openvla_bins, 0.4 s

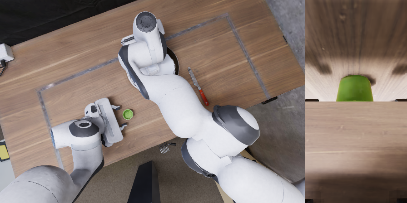R -51 -306 831, -11 -15 98, 93 -37 4, 76. L -146 70 772, 68 -20 70, -39 -91 12, 69. Camera 817, 0 -12 -99

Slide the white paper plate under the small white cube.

134 145 135 128 128 128 255 106 135 89 128 128 128 230
